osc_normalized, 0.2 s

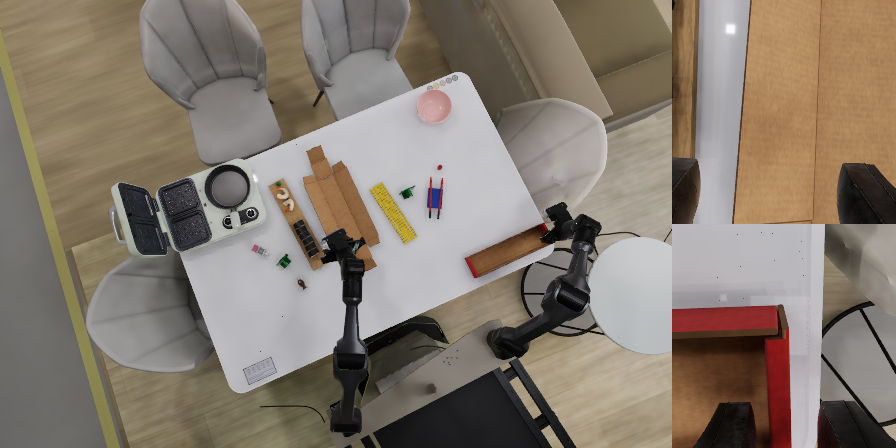R 251 -625 40, 3 -3 -100, -1 -100 3, 23. L 526 81 113, 50 0 -87, 0 -100 1, 51. Camera 401 135 1497, 13 -5 -99, -42 -91 -1

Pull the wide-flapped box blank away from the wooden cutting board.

[0.002, -0.004, 0.053, -0.019, -0.018, 0.001, 0.42, 0.000, 0.000, 0.000, 0.000, 0.000, 0.000, -0.24]
